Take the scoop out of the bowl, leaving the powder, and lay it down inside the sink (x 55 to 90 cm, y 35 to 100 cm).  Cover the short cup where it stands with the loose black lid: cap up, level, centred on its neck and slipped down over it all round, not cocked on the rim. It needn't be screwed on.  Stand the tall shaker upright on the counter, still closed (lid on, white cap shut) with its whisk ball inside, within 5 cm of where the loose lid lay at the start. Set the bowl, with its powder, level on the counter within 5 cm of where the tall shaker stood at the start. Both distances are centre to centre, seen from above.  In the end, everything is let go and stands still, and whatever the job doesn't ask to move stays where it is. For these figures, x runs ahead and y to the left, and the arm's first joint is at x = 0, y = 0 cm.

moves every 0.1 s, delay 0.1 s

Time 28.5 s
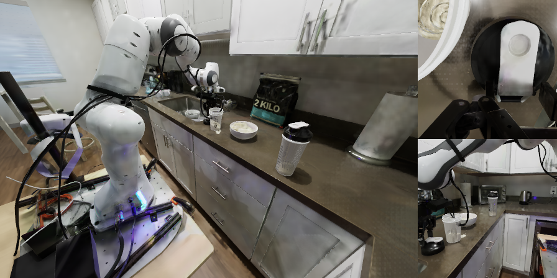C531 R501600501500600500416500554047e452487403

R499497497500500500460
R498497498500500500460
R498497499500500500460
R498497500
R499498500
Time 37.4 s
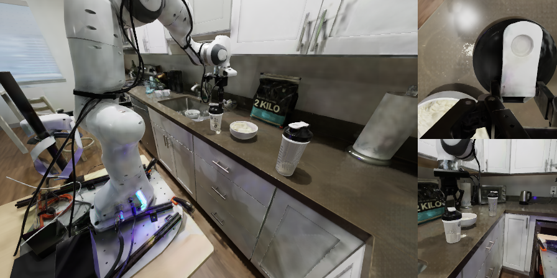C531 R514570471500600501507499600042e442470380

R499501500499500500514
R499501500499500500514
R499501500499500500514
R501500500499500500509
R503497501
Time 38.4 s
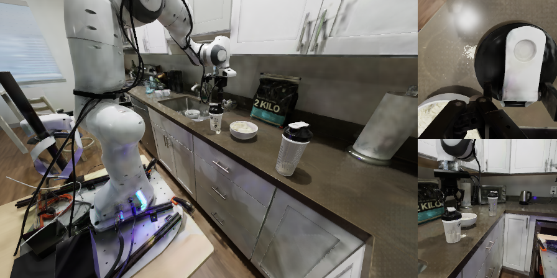C531 R513570471500600501507499600056e442470380

hold
R502481499499500500510
R502463498499500500510
R505456495500500500512
R507456490501500499505
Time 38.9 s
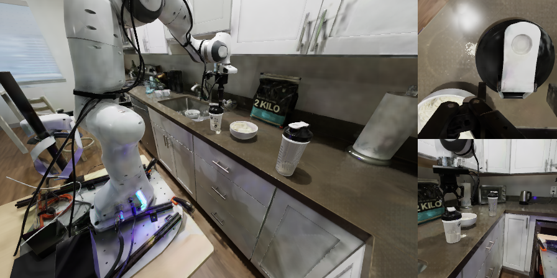C531 R514563471500600499507501600067e442469379

R511466480501498498505
R515475471500496498500
R519484464500495498500
R522489459500495498500
R522492456501495498500
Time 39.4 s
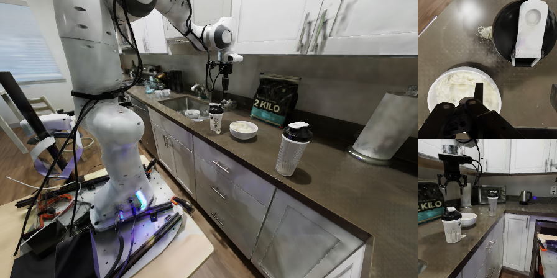C531 R521553464502600500505500600072e440467375

R521494454501494497505
R519493454501494497505
R519493455501494497500
R519493457502494496500
R520493458502494496500
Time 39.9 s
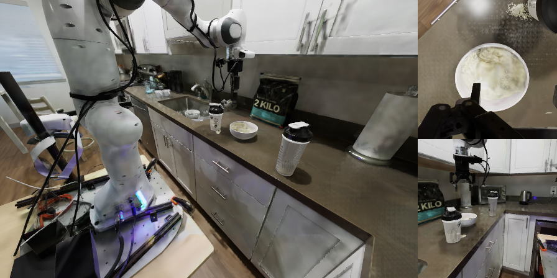C531 R531549448505600499500501600077e439465369

R520494459502494496500
R521494459503494496504
R522494460503493495500
R522494460503493495500
R522494460502493495500
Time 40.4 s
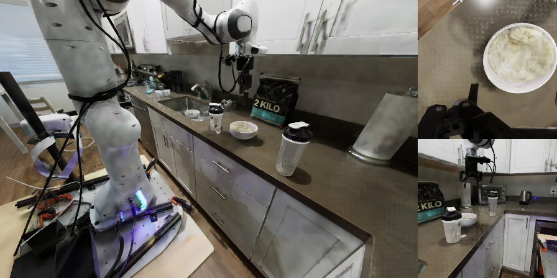C531 R541546432508600499495501600081e438464364

R522494460502494495500
R522494461502494495500
R523495461503494495505
R523496461503493495505
R523496461502493495500
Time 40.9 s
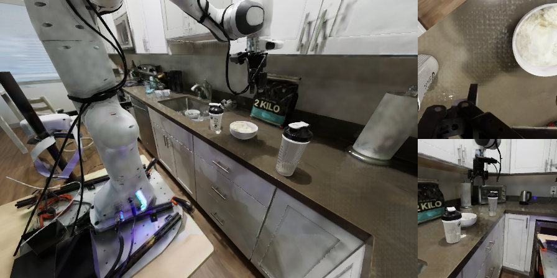C531 R551542416512599500490501599084e438463360

R523496461502494496500
R523497462502494496500
R524497463502494496500
R526497463503495496500
R527497464503496497500
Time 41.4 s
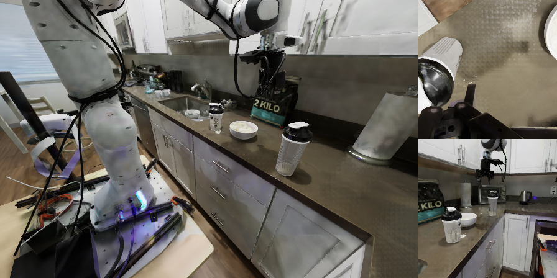C531 R560541400515599500485502599086e438463357

R528497465503497498500
R530498467503498498500
R533500468503498498500
R532502470503499499500
R527503480
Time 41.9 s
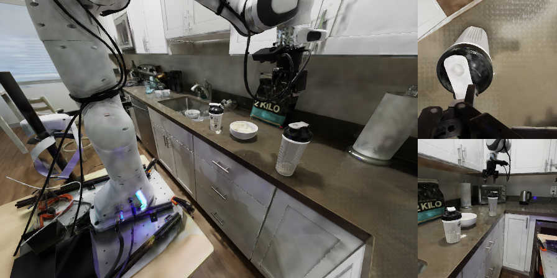C531 R568539384516599501483502599086e440464356

R525503484
R522502488
R520502489
R518502489
R515502491
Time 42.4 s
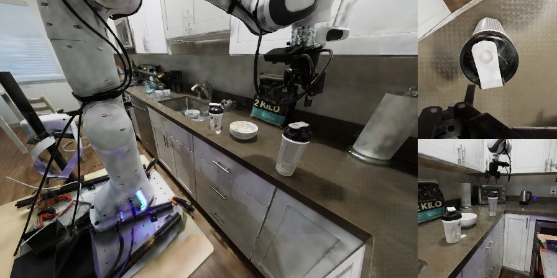C531 R575539375517599502483501599086e445465357

R513502493
R511502495
R510502496
R510502496
R510502496
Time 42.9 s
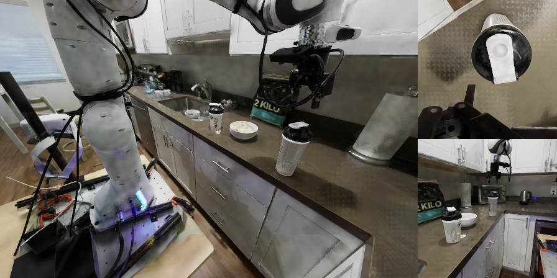C531 R577539371517599502483501599086e447466357

R509502498
R507502500
R506502502
R505502503
R504502503
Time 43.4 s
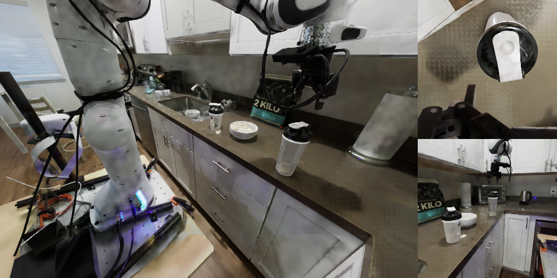C531 R579539370517599502483501599086e448466358

R504502503
R504501502
R503501502
R502500501
hold
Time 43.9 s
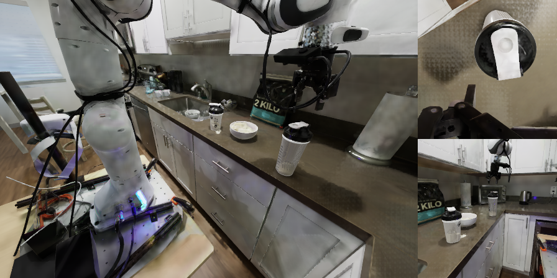C531 R580539370517599504482499598086e449466358

hold
hold
hold
R503511501500492500487
R507522502500486500487
R508522502500487500490
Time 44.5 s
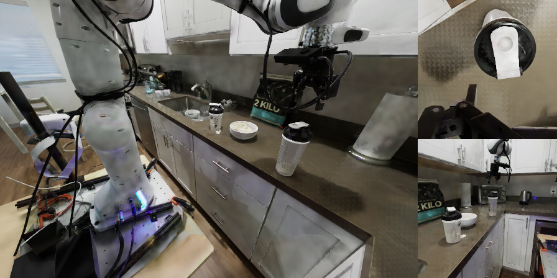C531 R580541371516599505476499597075e450467359

R510525500499489499491
R510524500499491498492
R510522500500491498492
R507517500500494498500
R506515500501496498500
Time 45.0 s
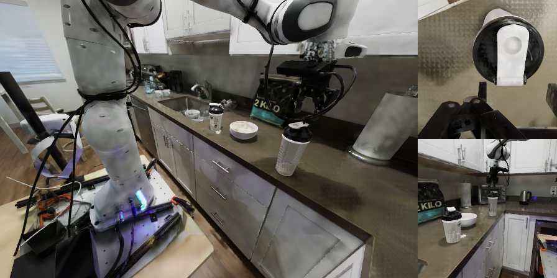C531 R582548372514599506465500594065e454469361

R505513500501498498500
R504512501
R503513501
R503513501
R502513501
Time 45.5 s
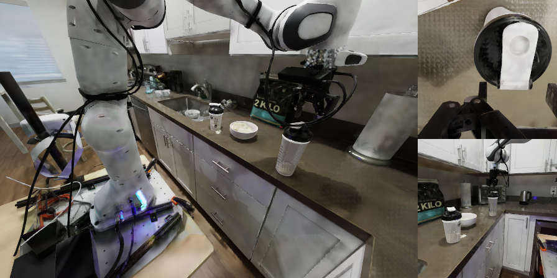C531 R584552372514599506463499593065e456470362

R502511501
R501508501
R501506501
R500504500
R500503500
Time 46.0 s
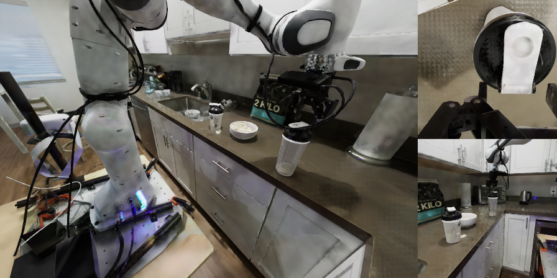C531 R584555372514599506463499593065e457470362

R500503500
R500503501
R499503501501500498460
R498501501500500498460
R497499501500500499460
R496497501500500500460
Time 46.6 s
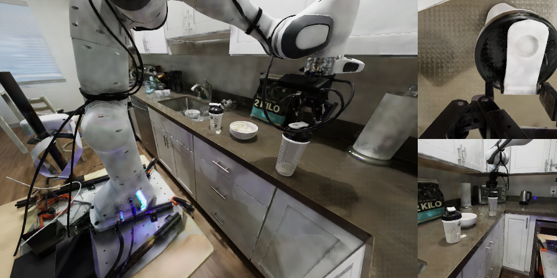C531 R585556372516599506463500593048e457470362

R496496500500500500460
R497496499500500500461
R498496499500500500461
R500497499500500500461
R500498499
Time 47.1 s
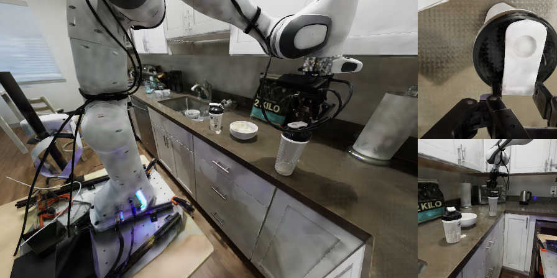C531 R584556372516598507463499593039e456470361

hold
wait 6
R500477500
R499454501
R495435509
R491424517
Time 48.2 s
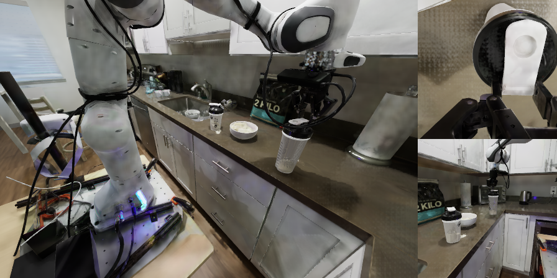C531 R584550372515599507461500592039e454469361

R481432533
R474444546500503500490
R472463551499503500490
R472477550499503500490
R474486546499503501490
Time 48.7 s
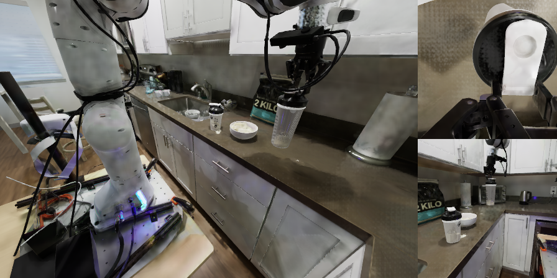C531 R576527384516598507461500592039e447466359

R481493531500503501490
R480495529
R478494530
R474491536
R478492530
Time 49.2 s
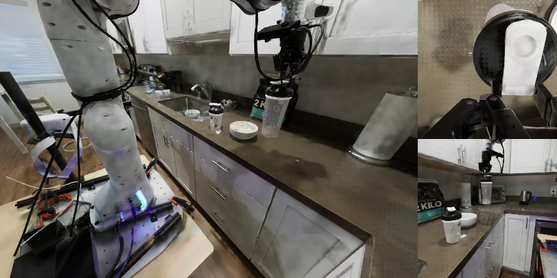C531 R568523399516598507462500592039e443465359

R477492532
R476492533
R474492537
R479494530
R478493531
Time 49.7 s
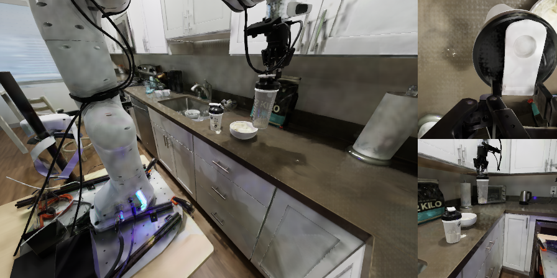C531 R561519410516598507462500592039e440464359

R477492532500503500490
R475491537500503501490
R479493530
R479492532
R480490533
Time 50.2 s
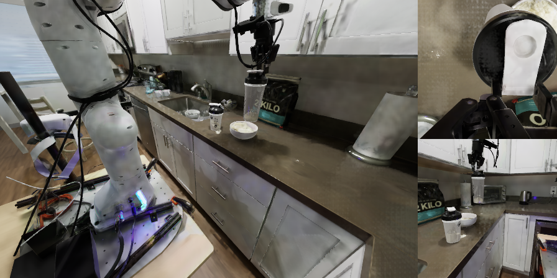C531 R553517422516598507462500593039e437463360

R478488538
R483490531
R482489533
R482489534500503500490
R480488539499503500490
